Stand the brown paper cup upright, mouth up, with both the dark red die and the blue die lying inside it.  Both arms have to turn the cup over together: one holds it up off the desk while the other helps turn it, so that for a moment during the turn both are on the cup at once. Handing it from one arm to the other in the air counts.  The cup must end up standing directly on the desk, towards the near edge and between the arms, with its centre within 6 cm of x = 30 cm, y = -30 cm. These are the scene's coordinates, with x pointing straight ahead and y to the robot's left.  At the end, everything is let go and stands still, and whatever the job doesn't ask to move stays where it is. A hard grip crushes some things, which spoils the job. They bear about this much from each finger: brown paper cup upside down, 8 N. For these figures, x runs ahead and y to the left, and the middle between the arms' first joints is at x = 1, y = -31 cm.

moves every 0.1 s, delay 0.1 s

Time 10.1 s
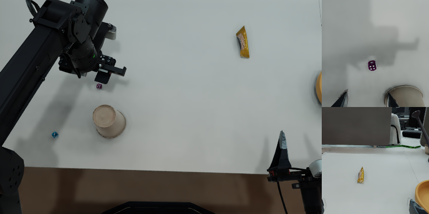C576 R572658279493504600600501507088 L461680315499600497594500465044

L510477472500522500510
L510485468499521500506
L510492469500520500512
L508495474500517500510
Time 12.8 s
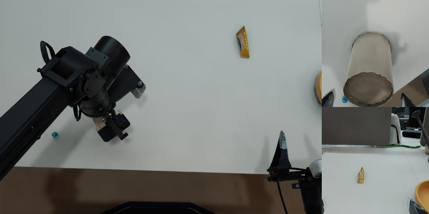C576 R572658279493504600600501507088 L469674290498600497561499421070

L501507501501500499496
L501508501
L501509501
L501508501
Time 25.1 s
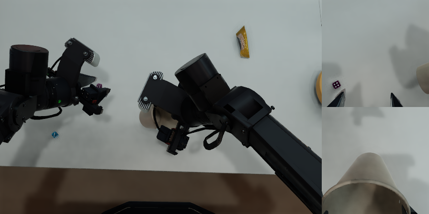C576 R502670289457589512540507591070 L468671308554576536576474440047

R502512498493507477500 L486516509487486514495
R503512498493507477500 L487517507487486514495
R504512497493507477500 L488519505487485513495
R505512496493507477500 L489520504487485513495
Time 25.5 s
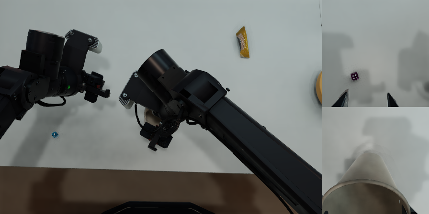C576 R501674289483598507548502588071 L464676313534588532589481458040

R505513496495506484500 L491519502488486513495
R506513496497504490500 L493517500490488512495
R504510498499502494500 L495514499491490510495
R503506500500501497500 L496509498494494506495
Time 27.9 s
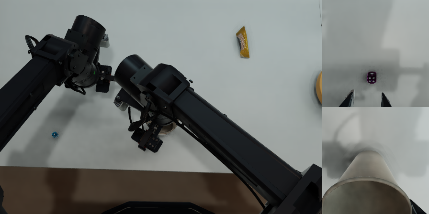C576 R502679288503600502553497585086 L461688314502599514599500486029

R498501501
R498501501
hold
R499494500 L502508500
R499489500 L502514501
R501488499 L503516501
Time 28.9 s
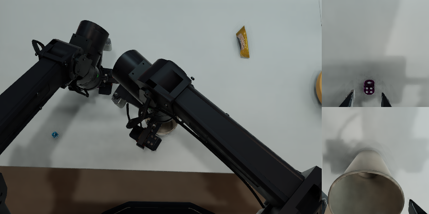C576 R502675288502600502553497585086 L461693314502599514599500487029

R501495499 L501508502
R501495498 L501507502
R501495498 L501508502
R501496498 L501506502
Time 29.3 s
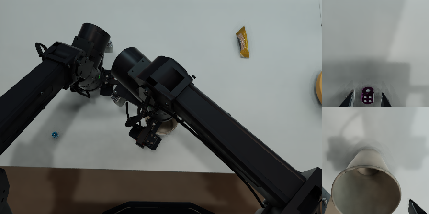C576 R501673289502600503553497585086 L461697315502599514599500487029

R501499498 L501503502
L501500502
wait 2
L501500501501500500494
L501500501501500500494
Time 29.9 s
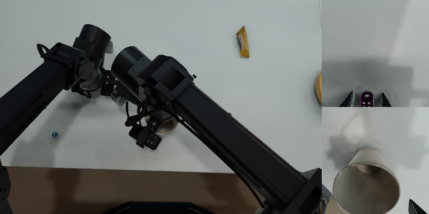C576 R502672288502600502553497585086 L462698315502599514599500487028

L500500500500500500488
L500500500500500500488
L500500499500500500490
L500500499500500500494
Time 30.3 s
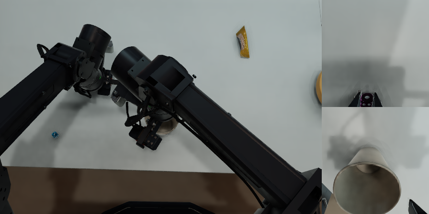C576 R502672288502600502553497585086 L462698315502599515599500487013

hold
hold
hold
R509495499501504501500 L502489497
R518490497502507502500 L504479494
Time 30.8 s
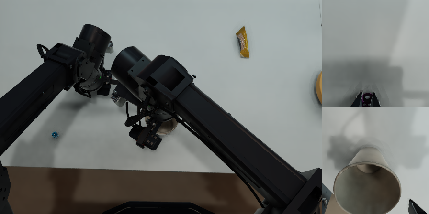C576 R502672288503600501553497584086 L462698315502599515599500487011

R526486497504511504500 L512472488500505500500
R530485499505513505500 L519469486501510499500
R532489499505514504500 L524474482501514499500
R532491498505514504500 L527477481501515499500
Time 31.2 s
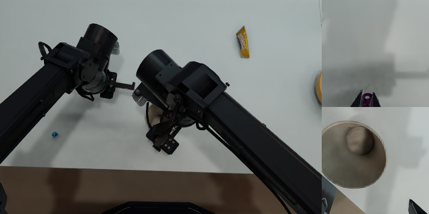C576 R513669285501600504565497576086 L467689310503599515598500480011

R528492498505512504500 L526480482501514499500
R529491499505512504500 L526480482500514499500
R532492499505513504500 L527480482500515499500
R530492499505512504500 L526481483501514499500
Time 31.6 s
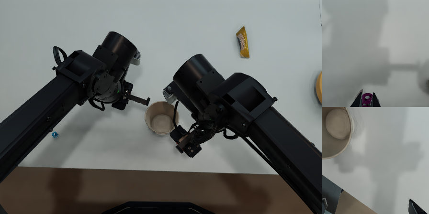C576 R525666283498600508576496565086 L477682304506599515593500462011

R530492499505512504500 L526481482501514499500
R531492498505513504500 L527480482501515499500
R529492498505512503500 L526481483500514499500
R526493499504511503500 L524483483500513499500
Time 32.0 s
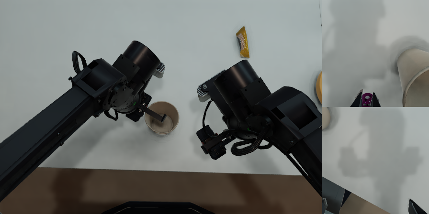C576 R538664281496599513586497551086 L487676297509599514584500446011

R523494499504510503500 L520486485500511499500
R520495499504508503500 L518489487500510500500
R515496500503506502500 L513492491500508500500
R512496501503505501500 L511496492500506500500
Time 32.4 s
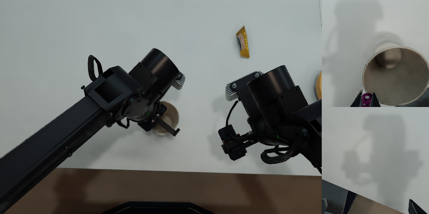C576 R547662280495598517592498540086 L495670292512598514576500435011

R510497501502505501500 L509499494499505500500
R510497501502504501500 L509499495500505499500
R509497501502504501500 L507499496500505499500
R508497501502503501500 L508499496500504499500
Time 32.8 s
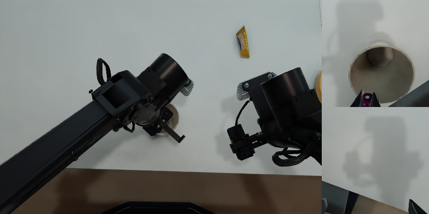C576 R550661279495598519594498535086 L497670289512598513572501431011

R508497500502503501500 L508499496500504499500
R508498500502503501500 L508499496500504499500
R506498501502502501500 L507499497500504499500
R503498502 L505499499
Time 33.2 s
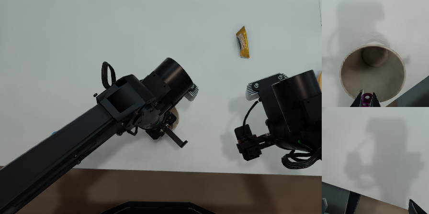C576 R553661279495598520595499531086 L499670288512598513569501428011

R501498502 L504499500
R500499502 L504499501
R500499502 L504499501
R500499503 L502499500
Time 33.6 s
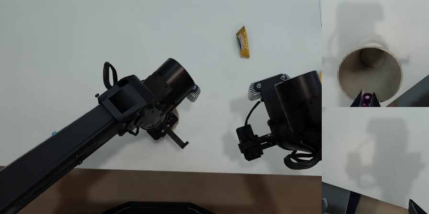C576 R554661279495598520595499531086 L500670288513598513568501427011

R500498503
R500498502
hold
hold
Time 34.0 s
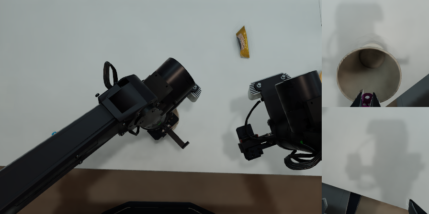C576 R554660279494598521595499531086 L500670288513598513568500427011

hold
L503510503496500504500
L507519506493500508500
L503525503489500511500
L498524500488499513500
L496519498491499510500
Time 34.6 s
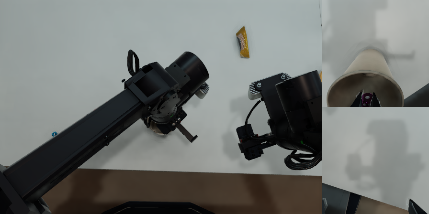C576 R554660279494598521595499531086 L504677290504600504567500426011

L494517496493499508500
L495513497496500505500
L496511499498500502500
L496510499
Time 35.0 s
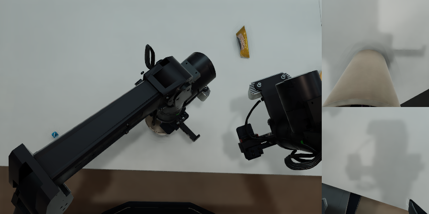C576 R554660279494598521595499531086 L503683289497600497567500426011

L497509500
L498504500500499501506
L498501500500499501506
L497501500
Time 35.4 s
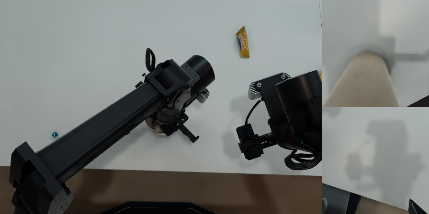C576 R554660279494598521595499531086 L503685289496600496567500426014

L497501500
L497501500
L497500499
L498494499500500499500
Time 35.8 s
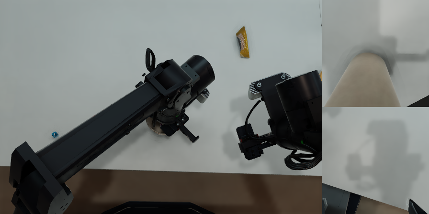C576 R554660279494598521595499531086 L503685289496600496567500426016

L499487500502500498500
L500480501505500494500
L501476501509500491500
L499469501507500493500
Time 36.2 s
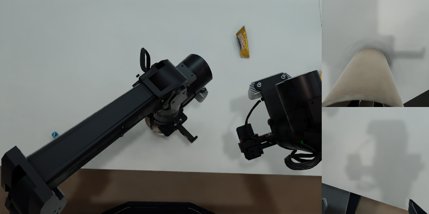C576 R554660279494598521595499531086 L502682289500600499567500426016

L498463502503501497500
L483469499
L469479495
L468487495499501502500
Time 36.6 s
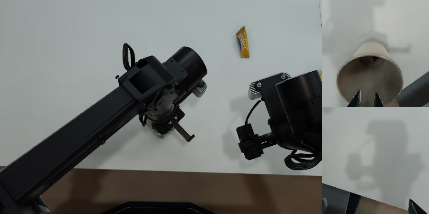C576 R554660279494598521595499531086 L499670289504600503567500426016

L469495497499502501507
L466503497499503501507
L465506497
L477502501
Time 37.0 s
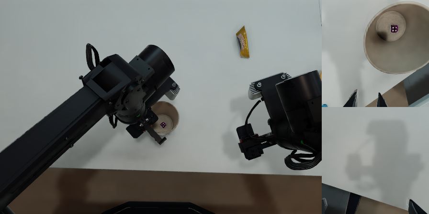C576 R554660279494598521595499531086 L485670287501600501566500425022

L478502500
L472505499501502499500
L465507498500502500500
L476504500
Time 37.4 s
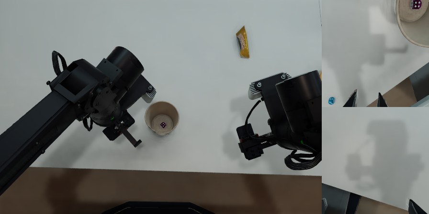C576 R554660279494598521595499531086 L474672286501600500566500425022

L477504500501503499505
L472506499501503499505
L465507499
L476504500501502500500
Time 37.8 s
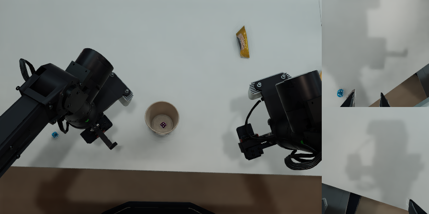C576 R554660279494598521595499531086 L462675286501600500565499424027

L477505500500503500500
L471507499500503500500
L464508498
L477504499
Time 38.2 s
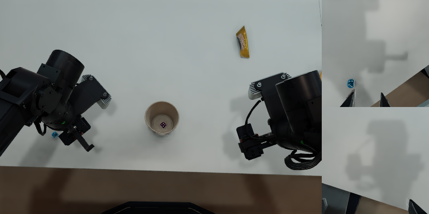C576 R554660279494598521595499531086 L451677285500600498564499423027

L480507500501503500500
L479509500501503500500
L477510500
L484506500
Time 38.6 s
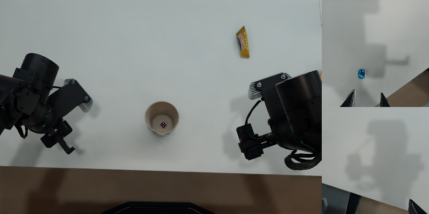C576 R554660279494598521595499531086 L441681284500600498563499422027

L490508501501502500500
L494509501
L496510501
L497509501
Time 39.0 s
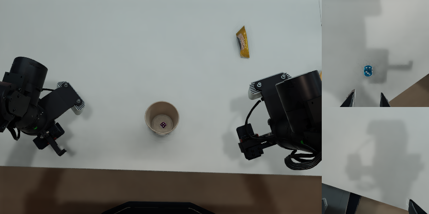C576 R554660279494598521595499531086 L437684284500600498562499422027

L497508501500501500500
L497507501
L497508501
L497508501
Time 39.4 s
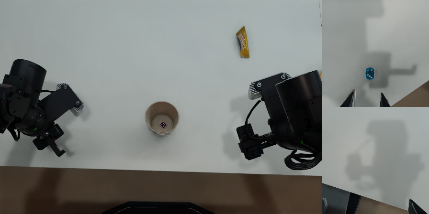C576 R554660279494598521595499531086 L436687284499600498562499421027

L498505501
L499502501
hold
hold
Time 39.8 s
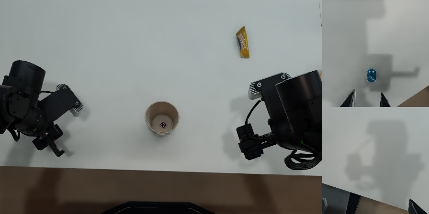C576 R554660279494598521595499531086 L435688284499600498562499421027

hold
L501508499
L502514499
L502515500
L502508501
L502506501
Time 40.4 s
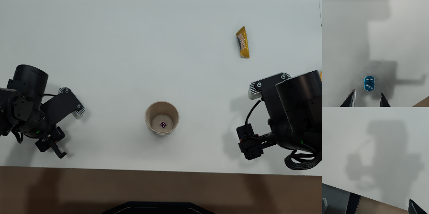C576 R554660279494598521595499531086 L435692283499600498561499421027

L502507501
L501508500
L501508500
L502508500
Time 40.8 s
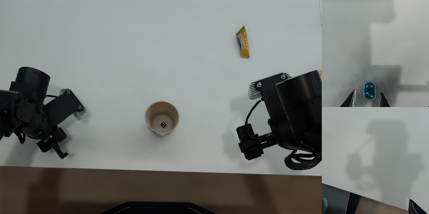C576 R554660279494598521595499531086 L435695283499600498561499421027

L502508501
L501504501
hold
hold
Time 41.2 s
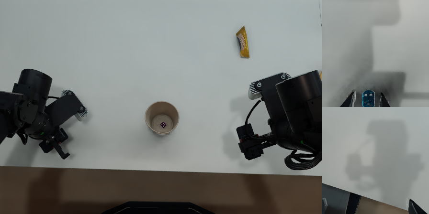C576 R554660279494598521595499531086 L436697284499600498561499421027

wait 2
L501500500500501500494
L501500500500501500494
L500500500500500500488
L500500500500500500488
